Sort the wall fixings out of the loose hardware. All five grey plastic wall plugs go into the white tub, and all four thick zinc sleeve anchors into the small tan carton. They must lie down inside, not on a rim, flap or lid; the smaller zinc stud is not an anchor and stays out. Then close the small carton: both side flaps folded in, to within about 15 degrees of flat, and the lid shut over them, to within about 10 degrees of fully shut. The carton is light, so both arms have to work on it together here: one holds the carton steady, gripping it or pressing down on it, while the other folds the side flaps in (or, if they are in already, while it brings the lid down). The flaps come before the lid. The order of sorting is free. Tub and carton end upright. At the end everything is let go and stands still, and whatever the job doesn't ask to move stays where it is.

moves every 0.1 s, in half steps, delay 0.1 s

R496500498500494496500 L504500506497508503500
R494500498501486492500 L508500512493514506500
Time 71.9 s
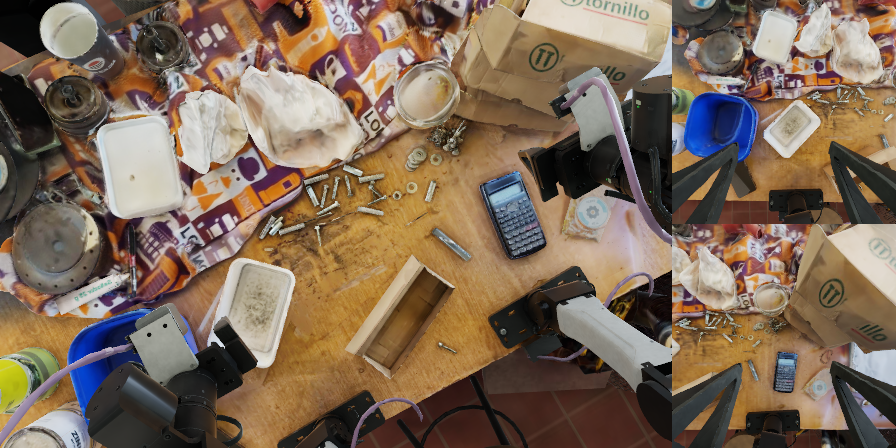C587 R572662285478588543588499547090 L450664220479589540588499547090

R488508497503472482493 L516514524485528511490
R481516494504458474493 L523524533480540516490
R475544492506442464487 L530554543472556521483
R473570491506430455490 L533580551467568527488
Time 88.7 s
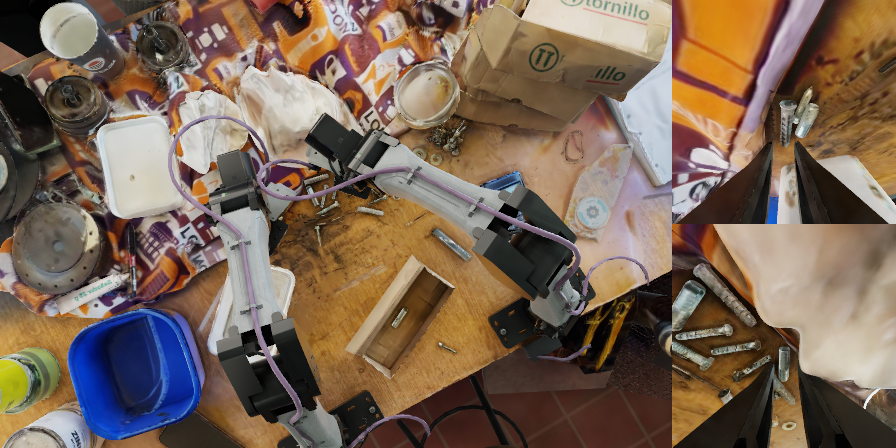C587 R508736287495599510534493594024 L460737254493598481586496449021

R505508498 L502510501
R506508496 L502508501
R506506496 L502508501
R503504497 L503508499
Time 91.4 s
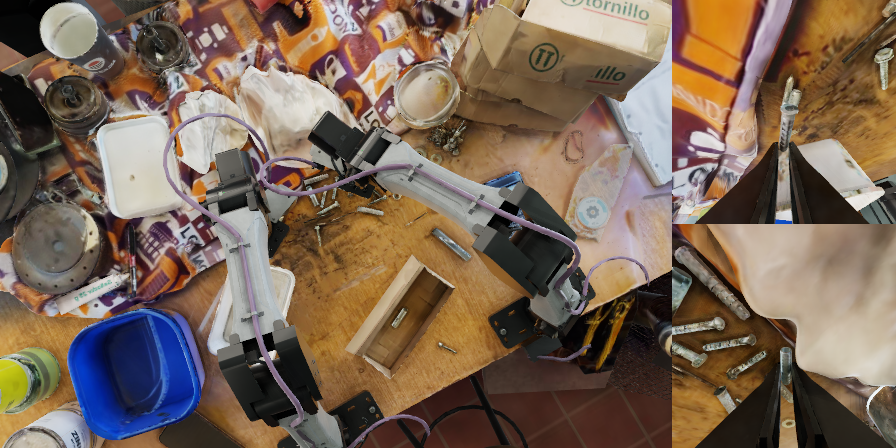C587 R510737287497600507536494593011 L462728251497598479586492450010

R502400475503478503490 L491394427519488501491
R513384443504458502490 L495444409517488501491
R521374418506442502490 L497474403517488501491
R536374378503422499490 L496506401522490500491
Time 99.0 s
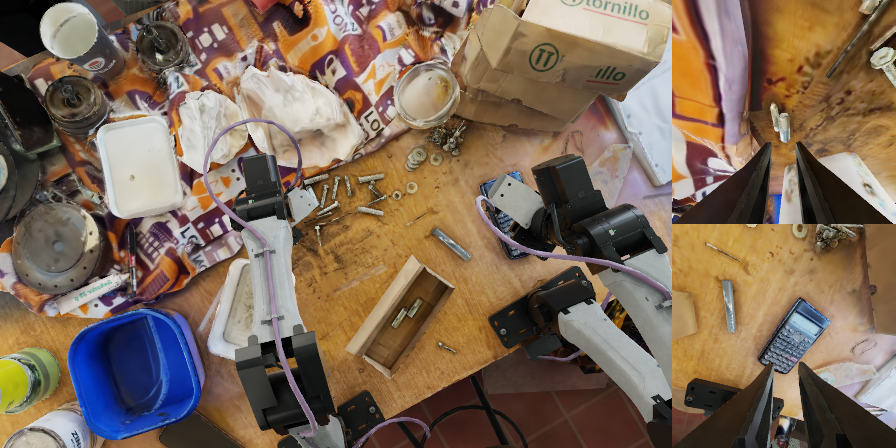C587 R578710260495599513557492582025 L465735255484598487570502429024

L506518496
L505514493
L503510493
L503508493
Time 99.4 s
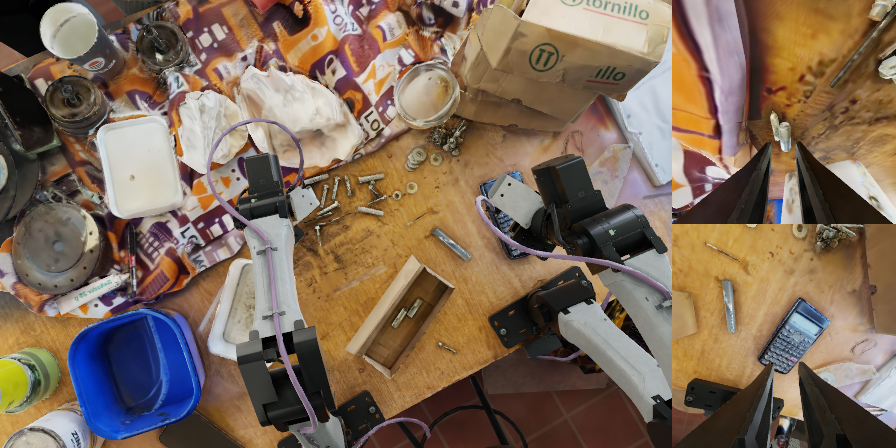C587 R578710260495599513557492582025 L465737255484598488570502428024

L501506492
L501506492
L502504494
L502504494
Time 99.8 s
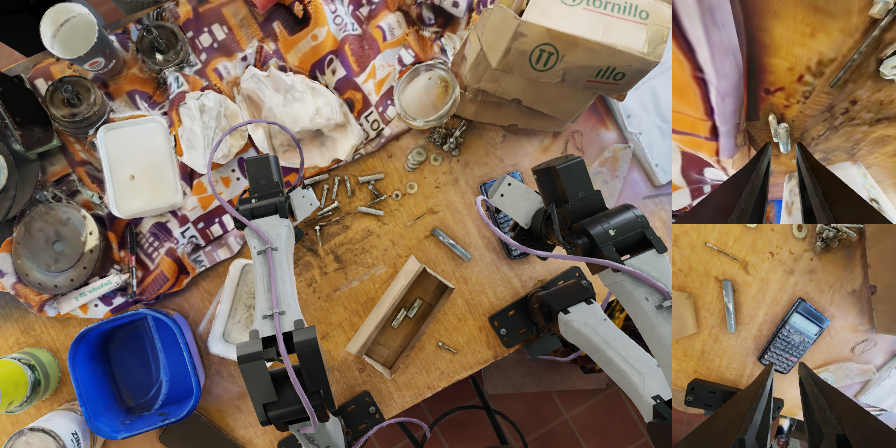C587 R578710260495599513557492582025 L465737255484598487570502428024

L502504494
L502504494
L502504494
L500502494499500497495
L502502494499500497495
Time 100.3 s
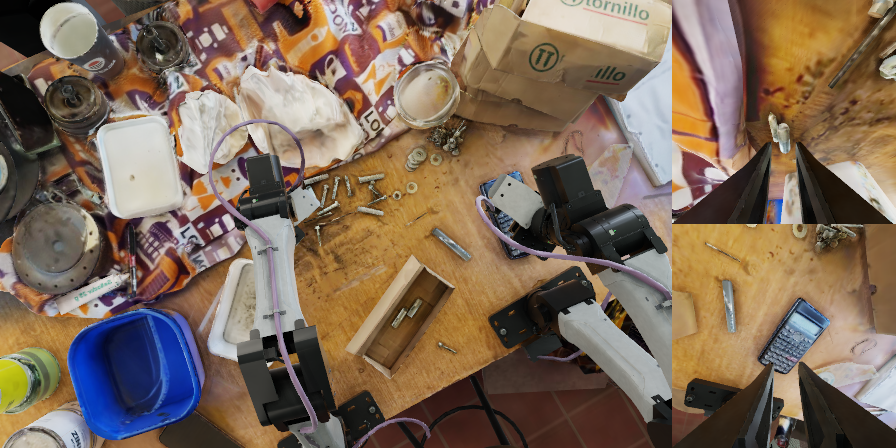C587 R578710260495599513557492582025 L466737255484598487569502428023

L500502496499500497488
L501502498501500498491
L500500500501498498495
hold
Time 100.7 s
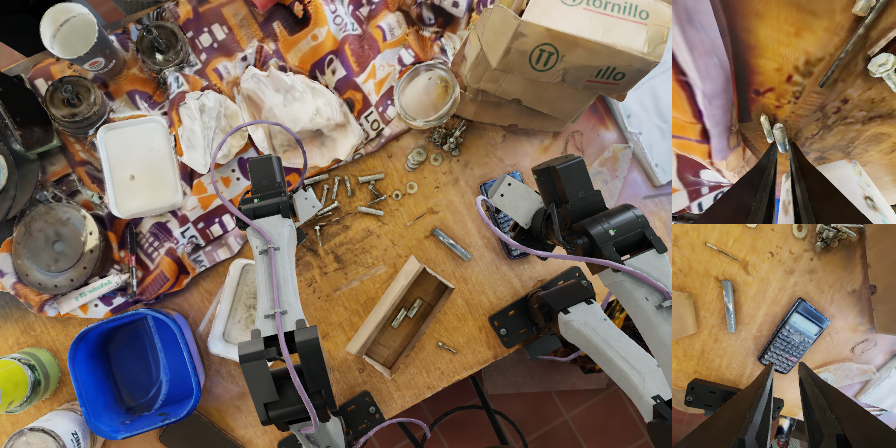C587 R578710260495599513557492582025 L466738254484598486568500427012

L497502503
L497500503
L497500503503498499488
L497500503503498499488
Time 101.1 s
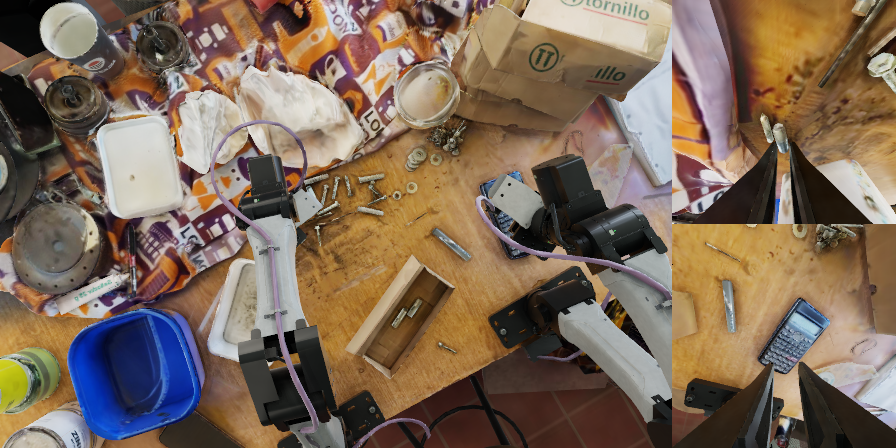C587 R578710260495599513557492582025 L466738254484598486568500427011

L497500503503498499490
L497500503502498501490
L497500503502498501490
L499496502
L503492499
L503482499
L503474497
L504456495
L506436496
L517410485
L528386479506496500490
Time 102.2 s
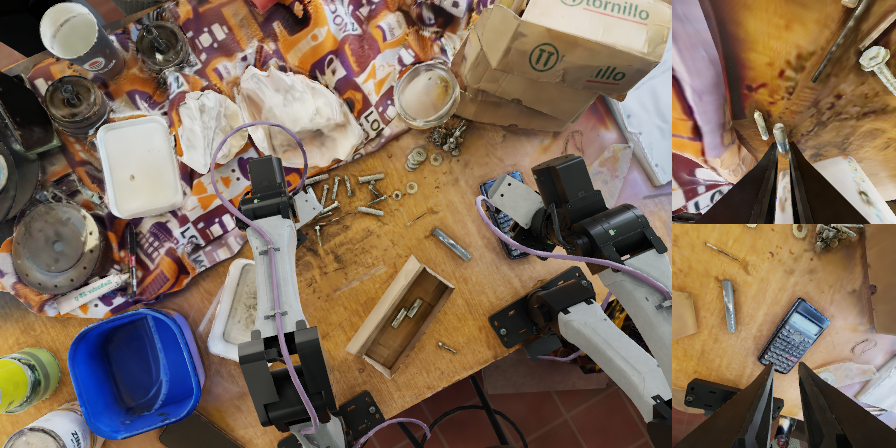C587 R578710260495599513557492582025 L467736252485597484568498427010

L550364463511494500490
L572358441510492498490
L599368409506488496490
L615380390502486494490
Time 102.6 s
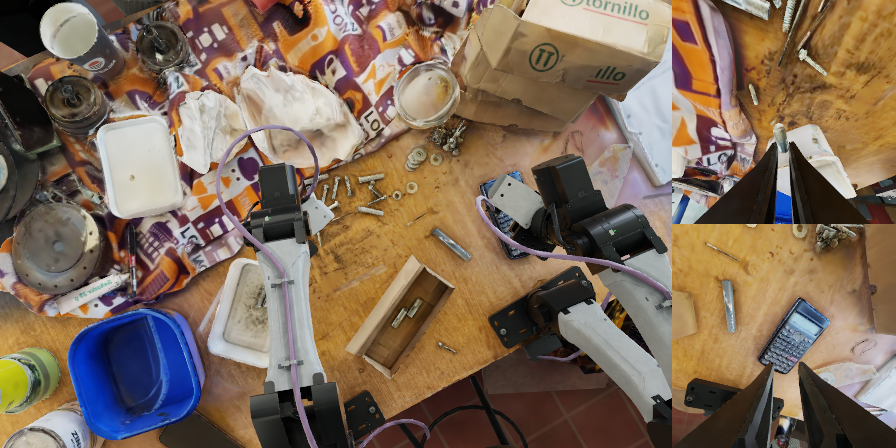C587 R578710260495599513557492582025 L474719248484598489569503428010

L627400373502482494490
L632414366503480493490
L631430362503476493490
L628440365503472493490
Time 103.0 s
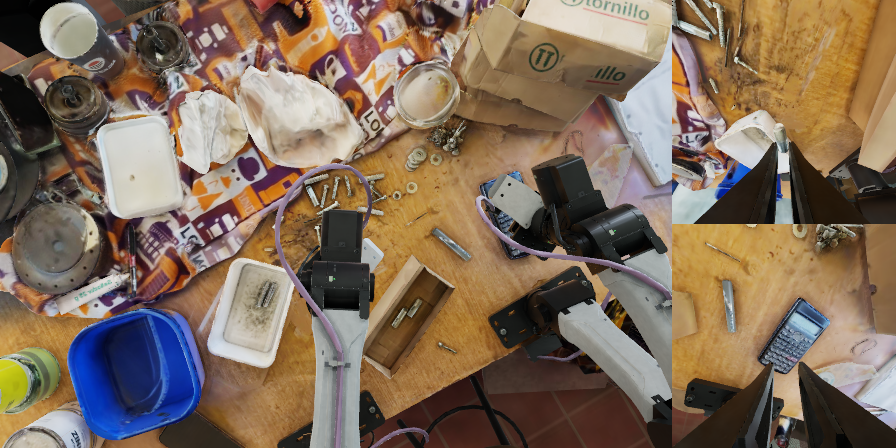C587 R578710260495599513557492582025 L494705230486599491570504429010

L614464377503472493490
L599484387502470494490
L575514408502470494490
L562532429502472494490
